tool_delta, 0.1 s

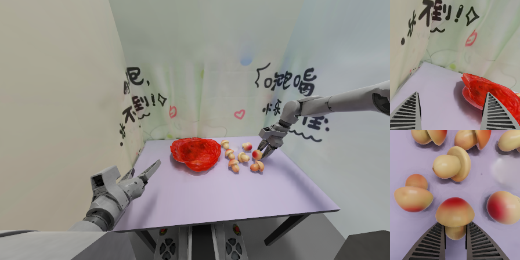R 426 541 530, -19 98 5, -10 -7 99, 40. L -220 405 330, 3 35 94, 94 -32 9, 119. Base. Camera 583, 0 54 84, 100 1 0

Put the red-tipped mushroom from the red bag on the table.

R499499508500500500518 L500500500500500500499 B500500500
